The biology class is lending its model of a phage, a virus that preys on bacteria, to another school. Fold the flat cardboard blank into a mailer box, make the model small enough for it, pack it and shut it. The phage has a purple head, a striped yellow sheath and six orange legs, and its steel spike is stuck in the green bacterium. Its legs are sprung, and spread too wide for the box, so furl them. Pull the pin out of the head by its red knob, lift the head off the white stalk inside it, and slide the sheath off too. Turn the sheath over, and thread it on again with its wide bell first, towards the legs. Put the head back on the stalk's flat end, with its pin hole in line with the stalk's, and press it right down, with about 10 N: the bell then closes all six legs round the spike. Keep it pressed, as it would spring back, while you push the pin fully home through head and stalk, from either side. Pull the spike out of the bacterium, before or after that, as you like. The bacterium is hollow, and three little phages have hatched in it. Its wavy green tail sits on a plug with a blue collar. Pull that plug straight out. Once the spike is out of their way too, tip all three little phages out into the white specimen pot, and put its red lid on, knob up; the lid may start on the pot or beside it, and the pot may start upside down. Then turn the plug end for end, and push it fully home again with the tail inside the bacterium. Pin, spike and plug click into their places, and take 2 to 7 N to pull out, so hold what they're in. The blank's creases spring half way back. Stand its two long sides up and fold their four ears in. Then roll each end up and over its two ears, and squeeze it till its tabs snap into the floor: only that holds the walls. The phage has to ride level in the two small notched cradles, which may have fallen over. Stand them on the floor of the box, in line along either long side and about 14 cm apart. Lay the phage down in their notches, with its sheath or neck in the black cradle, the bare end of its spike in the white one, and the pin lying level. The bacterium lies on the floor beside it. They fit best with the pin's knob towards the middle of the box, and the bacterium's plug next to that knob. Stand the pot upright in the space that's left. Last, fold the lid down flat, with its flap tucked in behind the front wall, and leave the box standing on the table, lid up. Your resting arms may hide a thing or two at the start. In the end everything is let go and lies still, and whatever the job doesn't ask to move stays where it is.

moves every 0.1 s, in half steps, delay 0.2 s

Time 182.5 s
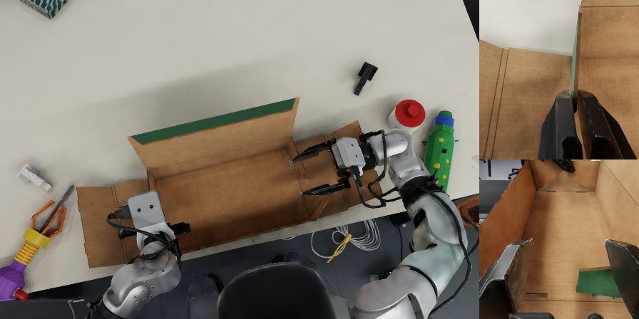C574 R520718301406523473473501596058e571690272 L453724291478566572596501528004e438700223

L504498501
L504496501
L504496501
L502498500
L502498500
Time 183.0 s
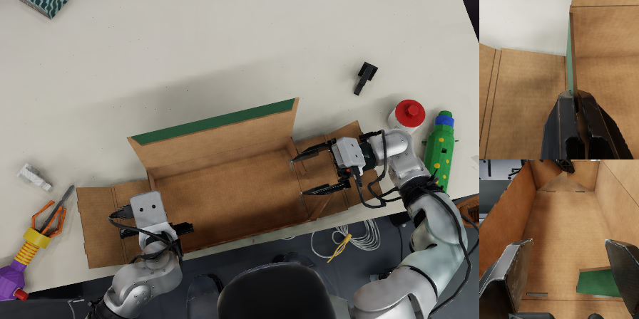C574 R520718302406523473473501596058e571690272 L454724291479566572596501527003e438701224

hold
R488504499
R474508497
R480490499
R491474496
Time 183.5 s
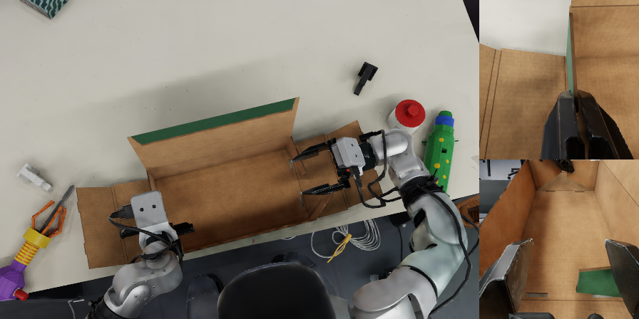C574 R519718302406523474473500596058e571690272 L454724291479566572596502527003e438701224

R503458495
R505444503
R535436515505514505500
R566436523510528502500
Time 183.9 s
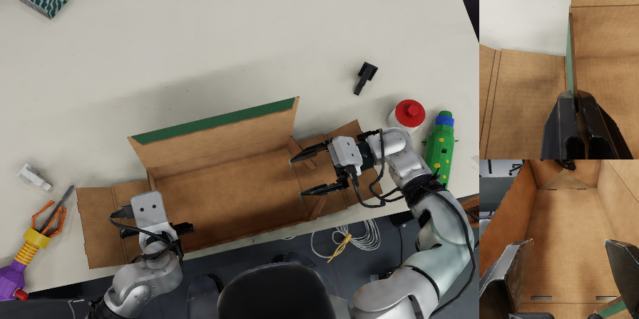C574 R519716301408527473473504596058e574687271 L454724291479566572596502527002e438701224

R589444523515538498460
R591448517517538496460
R595464510517536492460
R595472508517534490476
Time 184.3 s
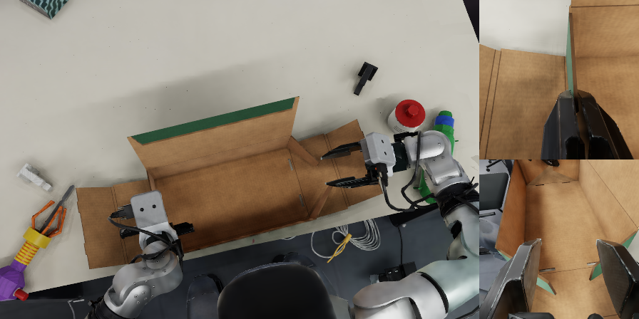C574 R534710303406533490490503599034e581678265 L454724291479566572596502527002e438701224

R596492506514530485492
R596506506511528482500
R590532504500520477500
R586550503493514471500
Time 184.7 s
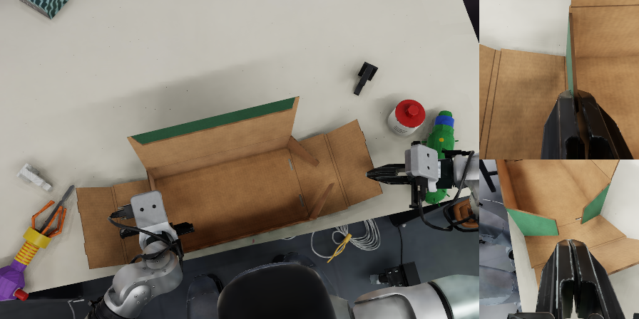C574 R552711301411544509511500599000e586670258 L454724291479566572596502527002e438701224

R543562501493506480500
R506570493495504488500
R479552493
R476534496
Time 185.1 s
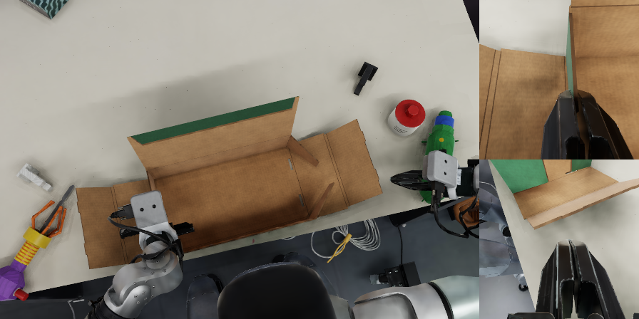C574 R563720301418556514519503598000e586673257 L454724291479566572596502527002e438701224

R478518498
R482514499
R489506501
R495498503
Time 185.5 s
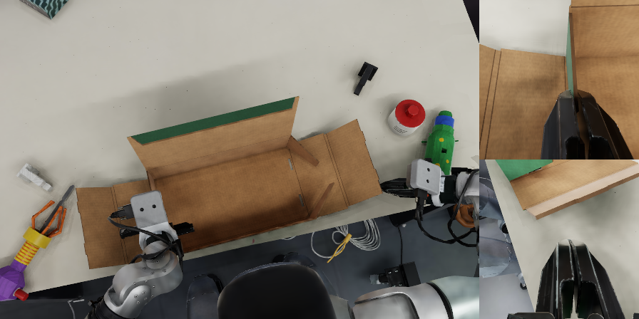C574 R560727299419557514519503598000e586676257 L454724291479566572596502527002e438701224

R497494505
R497494505
R497494505
R497494505
R497494505
R499496504
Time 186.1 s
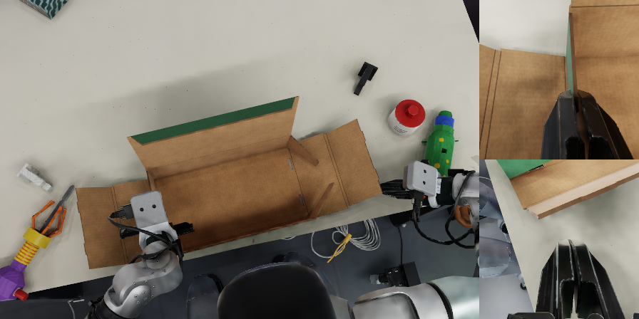C574 R559728299419557514519503598000e586677257 L454724291479566572596502527002e438701224

R500496502
hold
hold
hold
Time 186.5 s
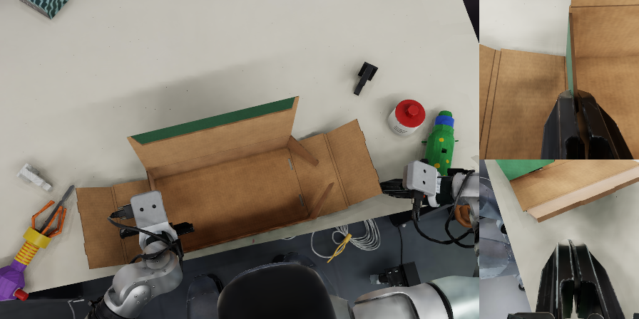C574 R559728299419557514519502598000e586676257 L454724291479566572596502527002e438701224

hold
R508474502
R514448503
R502426515497502497500
R484426521493506496500
R458432518490510489500
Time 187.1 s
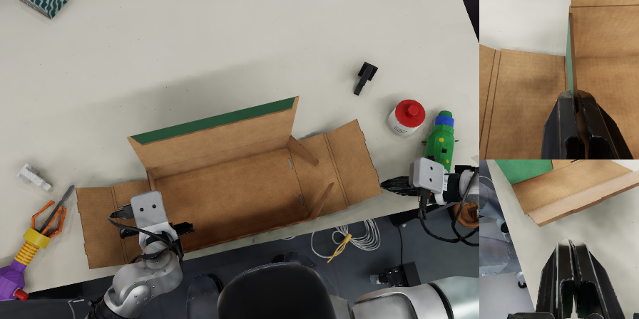C574 R561722300420558515519501598000e586671257 L454724291479566572596502527002e438701224

R440438516491514485500
R438464501493512488500
R447484491495512495500
R450506471499512496500
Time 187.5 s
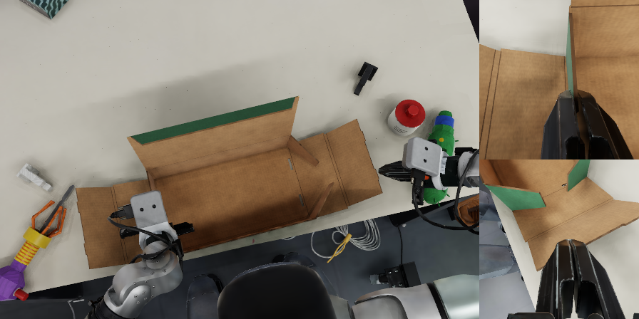C574 R555710303426566516523503597000e584656257 L454724291479566572596502527002e438701224

R445518455501514496500
R449530440502514500500
R459538434500514506500
R479530451499508504500
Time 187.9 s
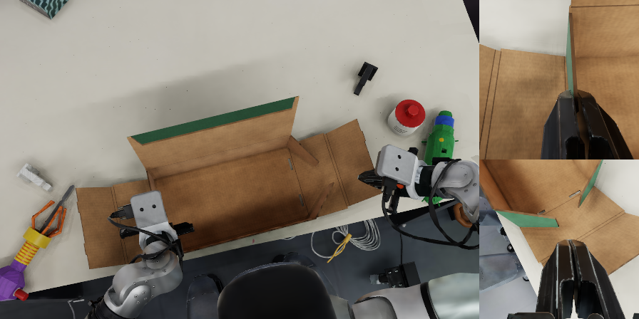C574 R545710299431569521530501595000e579646257 L454724291479566572596502527002e438701224

R490536473
R501548490
R501560494
R504562499
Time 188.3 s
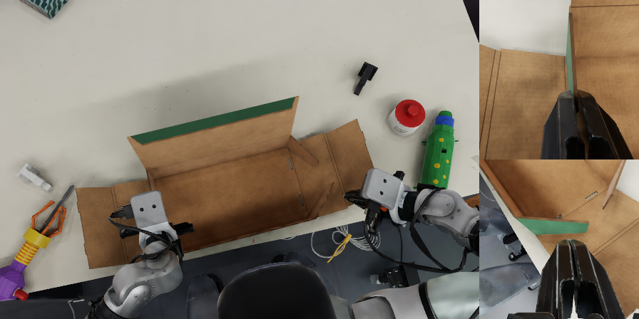C574 R541715292430566525535502594000e579646257 L454724291479566572596502527002e438701224

R484540514500498494500
R464518528500498494500
R445502529500498494500
R437502519
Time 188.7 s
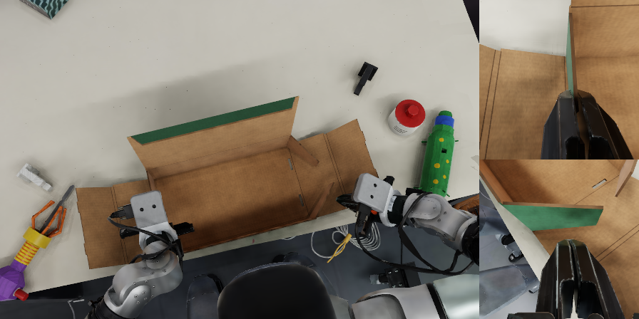C574 R538723294430566526536502593000e584657257 L454724291479566572596502527002e438701224

R439502503
R448504493
R456504487
R471504491
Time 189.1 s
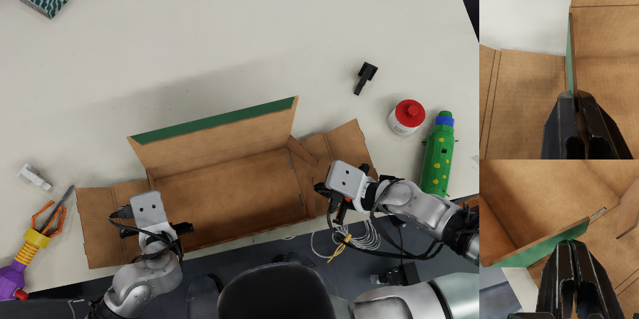C574 R528723297431567526535501594000e585665259 L454724291479566572596502527002e438701224

R476502488
R479502484
R476500481
R478500482
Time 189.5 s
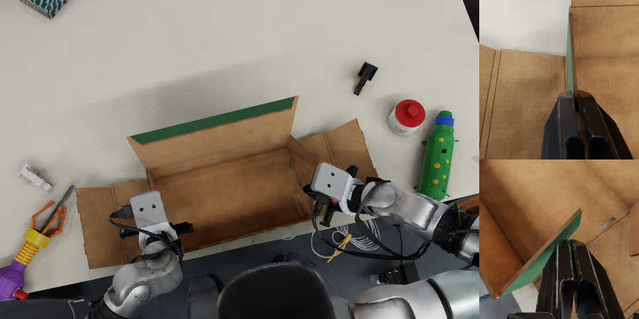C574 R523723297432569526536500593000e585668260 L454724291479566572596502527002e438701224

R478500482
R478500482
R479500484
R481500485
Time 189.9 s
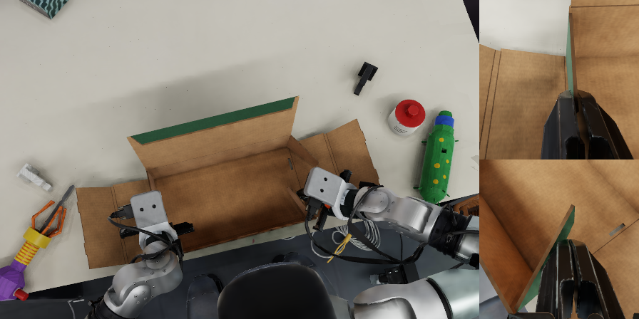C574 R521723295432569526536500593000e585670261 L454724291479566572596502527002e438701224

R486500488
R490500491
R491498494
R491498494
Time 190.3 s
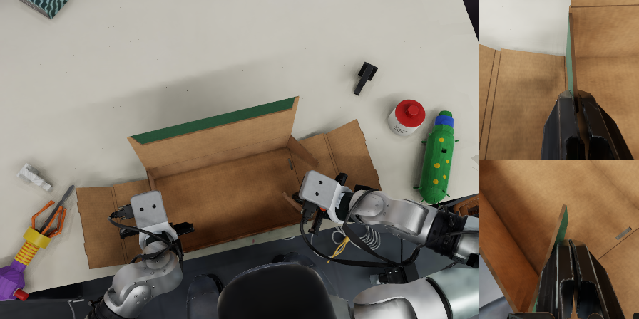C574 R519724293432569526536500593000e585671262 L454724291479566572596502527002e438701224

R491498494
R491498494
R495498495
R497498495
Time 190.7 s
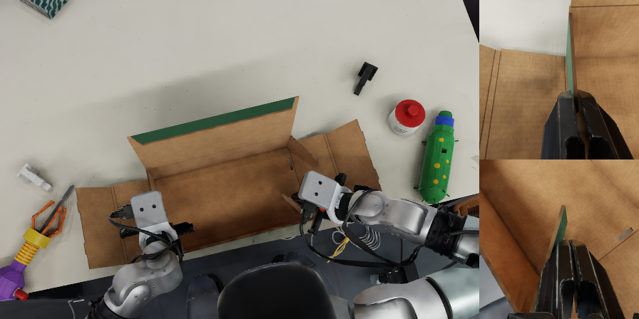C574 R519723293432569526536500593000e584671262 L454724291479566572596502527002e438701224

hold
hold
hold
hold
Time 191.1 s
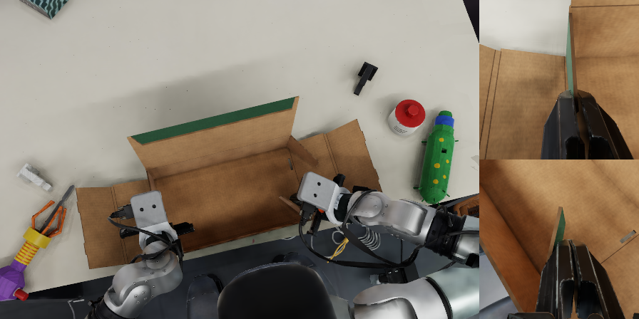C574 R518723293432568525535501594000e584671262 L454724291479566572596502527002e438701224

R513480507
R523458516
R529442524
R527436525
R557450529495494513500
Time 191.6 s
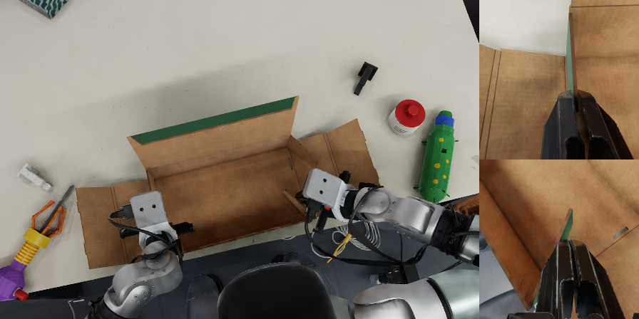C574 R521719294432569524534501594000e585665261 L454724291479566572596501527002e438701224

R585462532490488522500
R608470540492488525500
R611470541495492521500
R621480535498500510500
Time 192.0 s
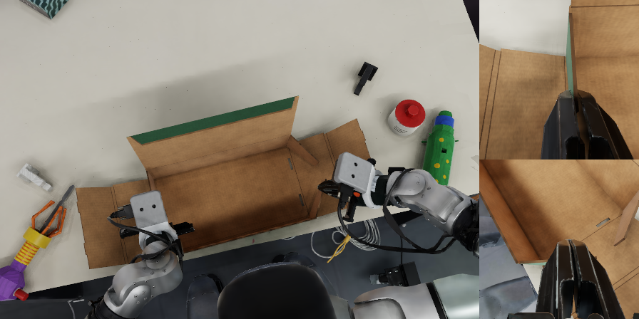C574 R531712296426565516529510595000e584654258 L454724291479566572596501527002e438701224

R624488532
R624508525509506496500
R620524522518506492500
R592542513524494496500
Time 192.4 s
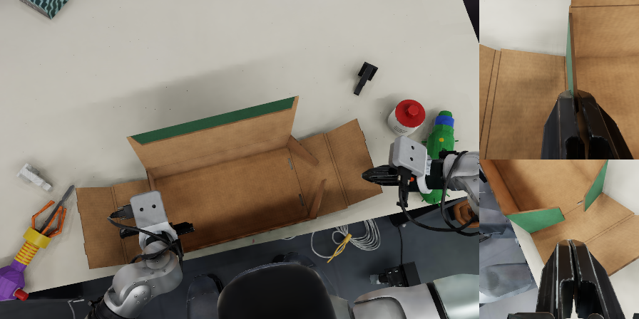C574 R550710301420559511525515596000e584657258 L454724291479566572596501527002e438701224

R563554504525480500500
R525562498517484498500
R505566497508494492500
R491554494502500492500
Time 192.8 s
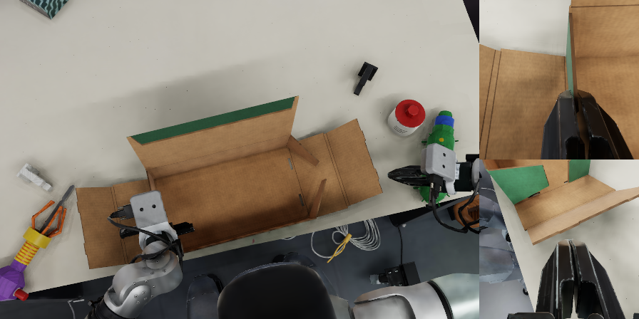C574 R562717302417554514519504598000e586670258 L454724291479566572596501527002e438701224

R485544494500502494500
R490526498
R493522496
R500514500
